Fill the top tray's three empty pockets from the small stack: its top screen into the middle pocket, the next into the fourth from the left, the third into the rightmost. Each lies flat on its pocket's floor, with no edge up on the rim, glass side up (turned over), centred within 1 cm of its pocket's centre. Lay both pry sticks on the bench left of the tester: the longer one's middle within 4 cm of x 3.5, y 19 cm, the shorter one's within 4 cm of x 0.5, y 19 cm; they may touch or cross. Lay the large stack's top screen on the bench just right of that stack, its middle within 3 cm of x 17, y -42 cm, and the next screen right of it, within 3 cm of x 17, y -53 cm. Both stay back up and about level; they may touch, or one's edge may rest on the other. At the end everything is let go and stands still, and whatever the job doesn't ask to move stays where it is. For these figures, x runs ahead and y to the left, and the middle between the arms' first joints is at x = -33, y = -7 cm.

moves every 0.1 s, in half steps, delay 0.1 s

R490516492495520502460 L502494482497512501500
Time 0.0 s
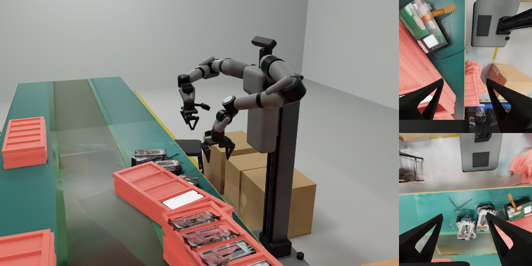C520 R491666733503600504530503404089e526600807 L524674643502600499593499536089e593584611

R481532489492540504460 L503488461497522503500
R469560485488568504460 L512480426493536502500
R459576477483586507471 L514476401489546502500
R461584478480592508487e510536502 L517472394488548504500
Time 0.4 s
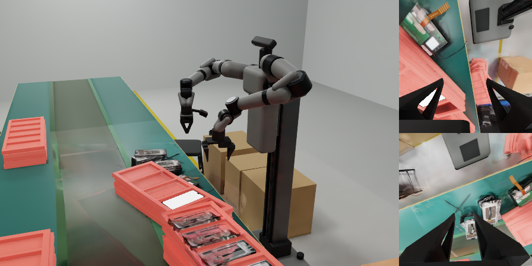C520 R486674729499600495493495400034e527603808 L524672636499600498599502512089e598579612

R468586476478592507500e510556495 L516470397488548504500
R477580481486558503500 L512468396487550506500
R485576482491524501500 L509466397489550507500
R494582494496510499500 L511470400489550507500
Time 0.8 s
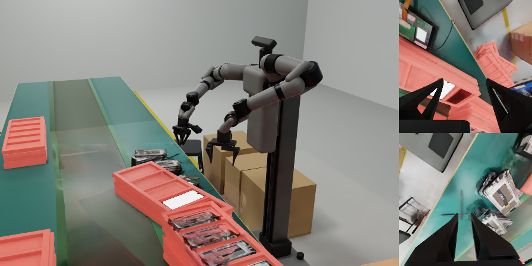C520 R479690725490599486446483417025e529614807 L527667617495600493596503473089e608572616

R499584497 L510470402489550507500
R501562496 L509470405492550505500
R503542497e498516489 L511472406492550505500
R500520500e493496495 L511474410492552505500
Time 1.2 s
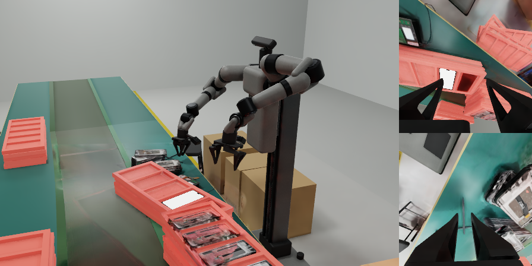C520 R479705725491599486443483420025e531625804 L529661597487599489578503438089e609570616

R492504504 L510476414494552504500
R487494502 L507476415494552504500
R493498502 L508478418494552504500
R493498502 L508486441497538503500
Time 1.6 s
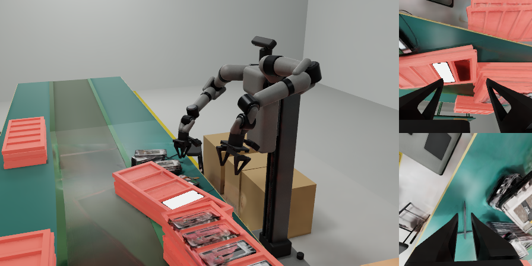C520 R480707725491599485443483419025e531625804 L531655576478597489544500410089e606571614

R493498502 L507492462499526502500
R495498502 L500498487502514501500
Re494490500 L497498497
L496498501
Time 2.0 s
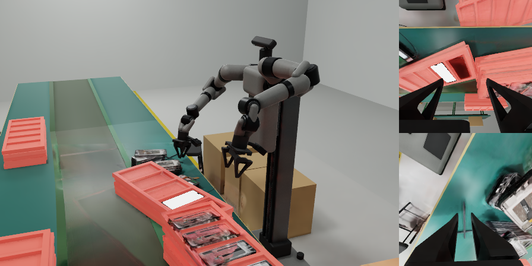C520 R479706724490598485444482419025e530625804 L533654571477597491533499406089e605573613

hold
L496496499
L496496499
hold
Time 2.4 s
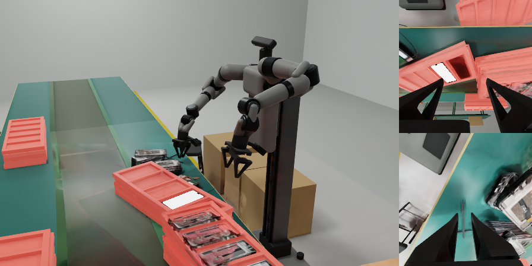C520 R479706724490598485444482419025e530624803 L532654571477597491533499406089e605573613

hold
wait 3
R500512500500504500500
R498520499500506500500
R499524497
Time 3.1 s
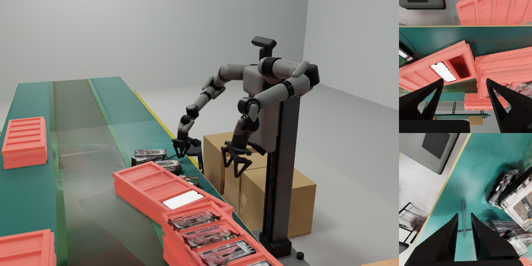C520 R478707725490598486442482420025e530624803 L532654571477597491533500406089e605573613

R505522493
R503518497
R503516499
R503512497
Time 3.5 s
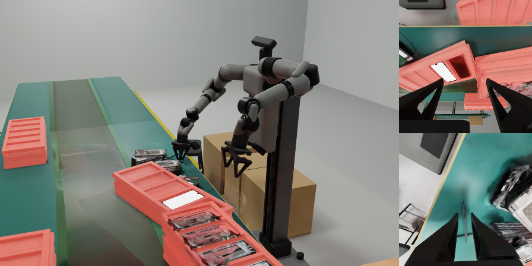C520 R478711725489598486440482422025e530627802 L532654571477597491533500406089e605573613

R506512496
R506512496
R506512496
R506508496500498500480
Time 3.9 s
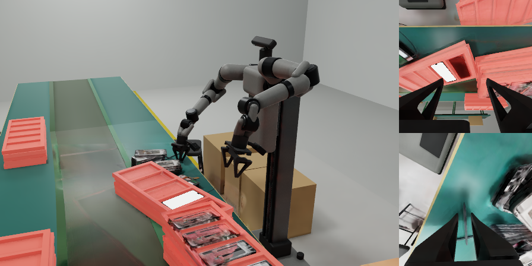C520 R478712725489598486441482422026e531628802 L532654571477597491533500406089e605573613

R506510496500500500480
R508506496500500500490
R500500500
R500500500
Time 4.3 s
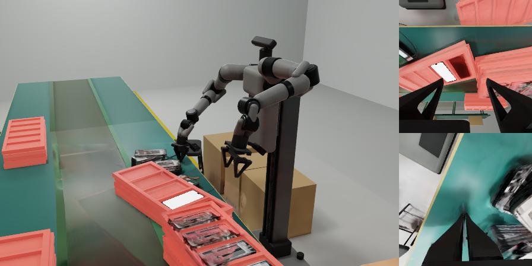C520 R478713725489598486441482422005e531628801 L532654571477597491533500406089e605573613

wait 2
R506502500500500500507
R510502502
R506504500
R508510496
R506508496
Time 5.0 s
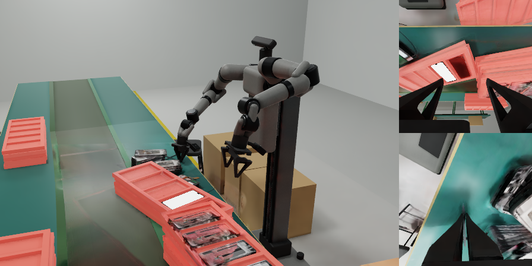C520 R478713725489598486440482422005e531629801 L532654571477597491533500406089e605573613

R506508500
R506508502
R506508502
R506490502
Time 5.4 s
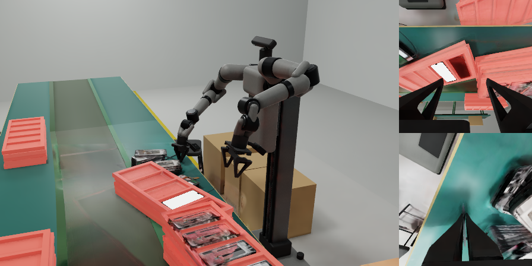C520 R478713725489598486440482422005e531628802 L532654571477597491533500406089e605573613

R506474502
R505422498
R501384503
R490390505
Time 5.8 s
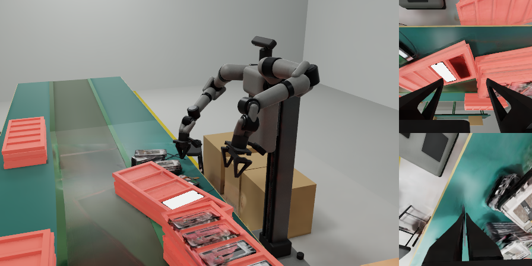C520 R480700723490598483440481422005e530622804 L532654571477597491533500406089e605573613

R493426508
R505472508504500495500e490460503
R504490506e492476499
R497494503
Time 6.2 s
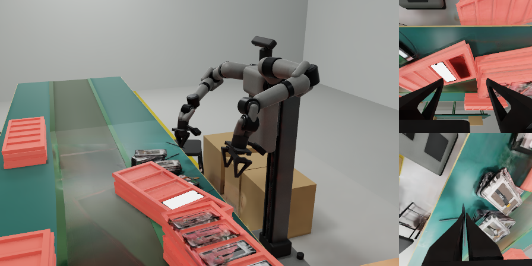C520 R479691723490598485441482422005e528612806 L532654571477597491533500406089e605573613

R497498501
R499498502
hold
R510498478502498501500
R520498452501496503500
R540498406497492501500
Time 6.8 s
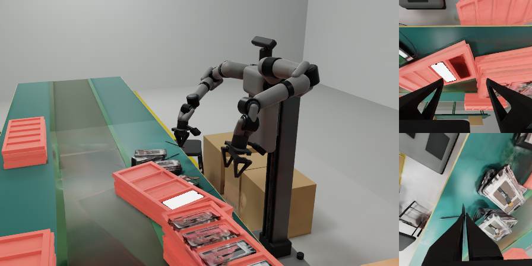C520 R479691722489599488441483421005e527616803 L532654571477597491533500406089e605573613

R556496375496490499500e479580441
R558494363496490499500e472576424
R546486368497492503500
R542488373496492505500
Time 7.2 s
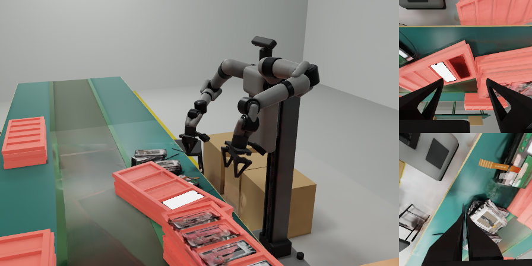C520 R490691698490599486445483418005e523629791 L532654571477597491533500406089e605573613

R554492368496490501500
R551492370496492501500e467532392
R549488369496492501500e465516385
R545484370496492505500
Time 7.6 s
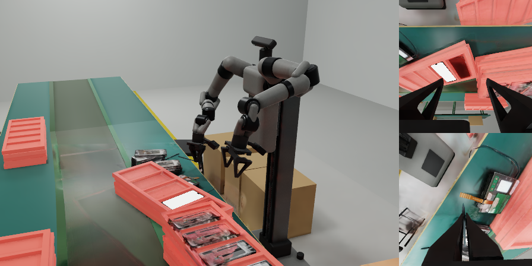C520 R501692677492598485449483416005e519638774 L532654571477597491533500406089e605573613

R546484368496492505500
R558490368497490501500
R558488370497490501500e495492373
R558486370497490501500e499480372
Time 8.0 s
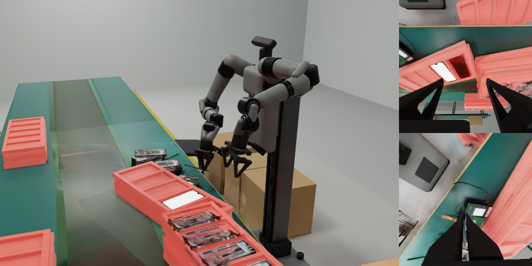C520 R510692652491598484454482413005e517642750 L532654571477597491533500406089e605573613

R555482367495490502500
R557486365494492500500
R563492366494490500500
R553522396496490501500e541484404
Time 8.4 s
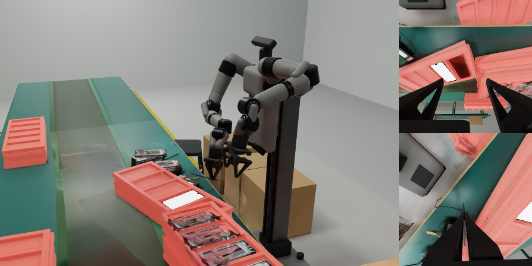C520 R519692628491598484458481411005e520639727 L532654571477597491533500406089e605573613

R540546425496494501500e540490431
R524568462
R514584490
R511560498
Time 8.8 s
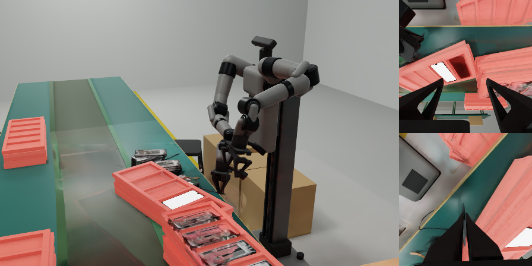C520 R525702615491598481461479410005e528638713 L532654571477597491533500406089e605573613

R508536496
R507508486496496501500
R505504485
R503504492
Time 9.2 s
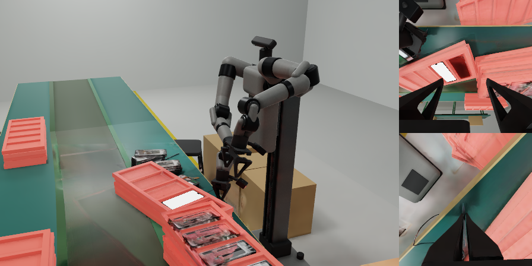C520 R525711616492598482461481410005e530640713 L532654571477597491533500406089e605573613

R502498494
R501494492497500503514
R501496492497500501511
R503494492497500501506
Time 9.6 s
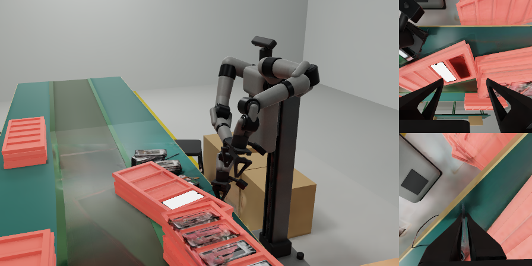C520 R525712616492598482461481410015e531640712 L532654571477597491533500406089e605573613

R503494492
R500496494
R501496496
hold
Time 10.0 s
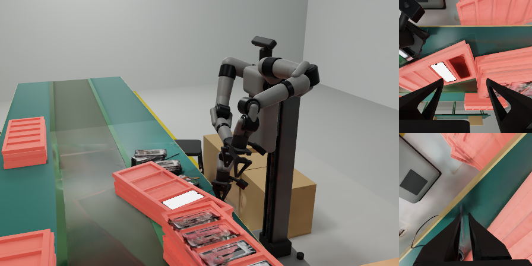C520 R526712616492598481462480410015e531640712 L532654571477597491533500406089e605573613

hold
R499472502
R499444502
R498404506
R495382513
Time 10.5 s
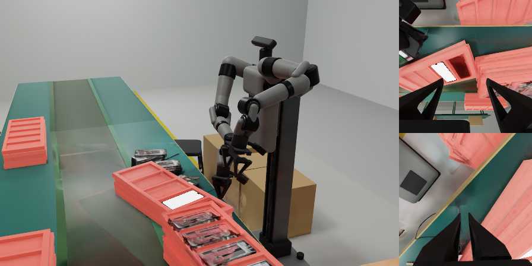C520 R526699614492597479461478411015e527639715 L532654571477597491533500406089e605573613

R476410555504484499500
R456452599508472501500
R431500637514470503510
R429518644516470504510e430460628
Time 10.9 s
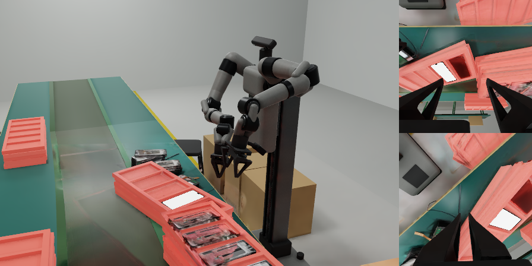C520 R520685628494598479477478405019e516633729 L532654571477597491533500406089e605573613

R433514638512468502507e443446624
R430504630508468503500
R432502629508468503500
R435506632509468503500
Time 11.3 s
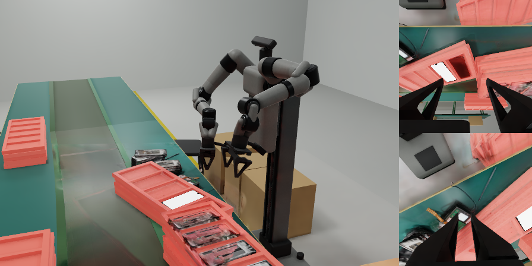C520 R510686650497599483498483401025e507626750 L532654571477597491533500406089e605573613

R436502630508468501500
R437500628508470501500
R435498627508470503500
R439498627506468502500
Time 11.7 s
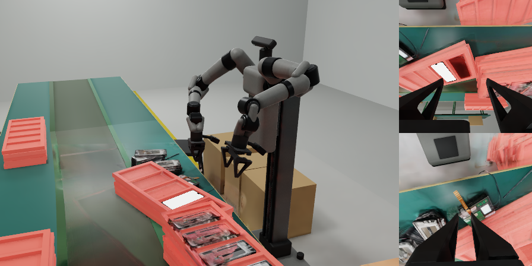C520 R498688675499599488523489403025e506615768 L532654571477597491533500406089e605573613

R437498626506470500500
R434500631509470503500
R434500629509470505500
R435498627508470503500
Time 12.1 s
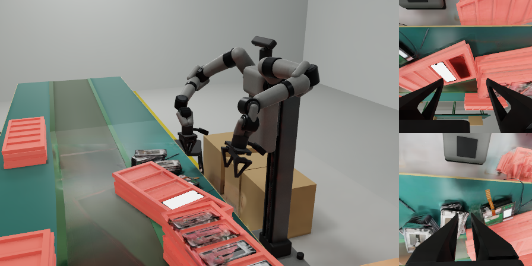C520 R488688700501600492546492412025e508605780 L532654571477597491533500406089e605573613

R434498629508470503500e515494540
R437498628508468503500e518508538
R451510629509468499500
R458516629510468497500
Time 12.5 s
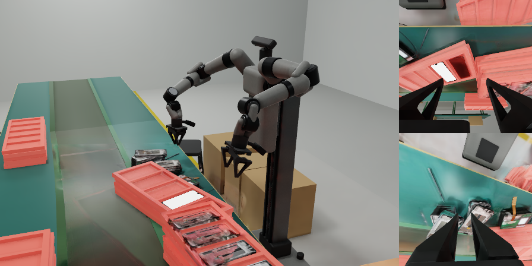C520 R472687727499600497569498427025e511605788 L532654571477597491533500406089e605573613

R467538599507478498500
R487564565504486495500
R510586531503492492500e503522492
R509582503e492510480
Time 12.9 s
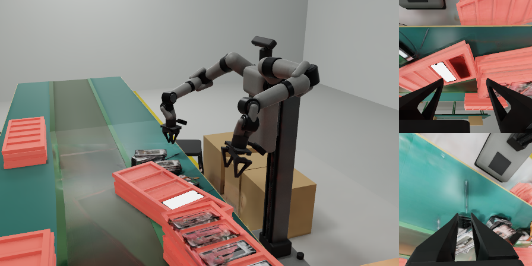C520 R466696744499600501576501435025e514612791 L532654571477597491533500406089e605573613

R498552493
R486524491
R495512496
R499504497e496488494
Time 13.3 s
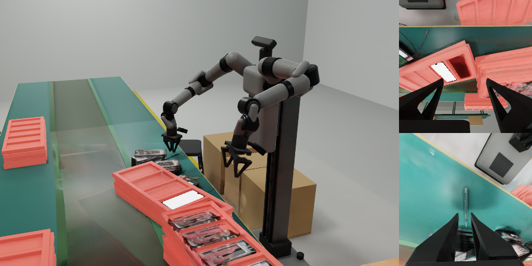C520 R466706744500600501576501435025e513614788 L532654571477597491533500406089e605573613

Re495488496
R497496497
R494492494
R495494496
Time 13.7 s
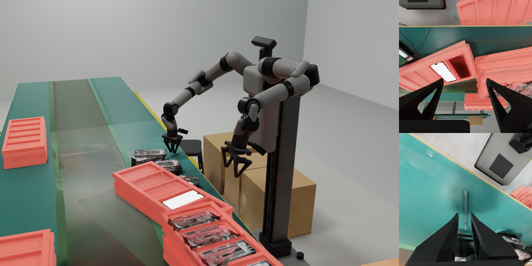C520 R467707744500600501577501436025e513614788 L532654571477597491533500406089e605573613

hold
hold
hold
hold
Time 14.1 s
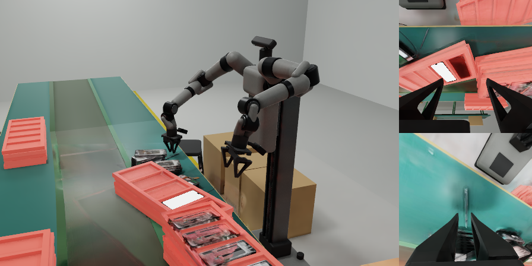C520 R466707744500600501576501436025e513613788 L532654571477597491533500406089e605573613

hold
R499510491
R497520480
R498522482
R500522494e491492484
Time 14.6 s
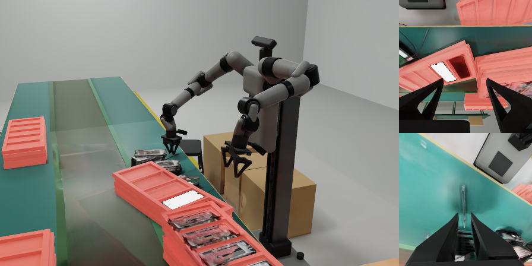C520 R466708741501600500576499435025e512614786 L532654571477597491533500406089e605573613

R500518506e491482488
R496510505
R489502496
R497508497
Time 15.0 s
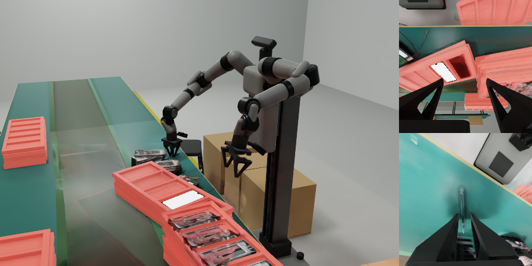C520 R467712741501600501576500435025e511613784 L532654571477597491533500406089e605573613

R499510502
R497510503e493486489
R499510504500500500481e493484489
R499504502500500500481
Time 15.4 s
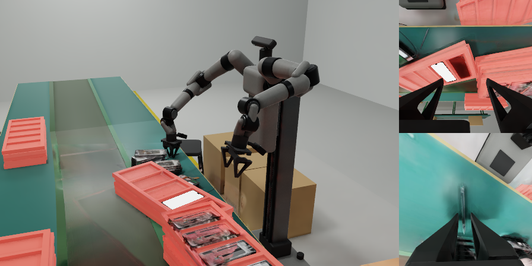C520 R465713741500600500576500435015e510613782 L532654571477597491533500406089e605573613

R504502501500500500491
R506504502
R506504502
R503504503
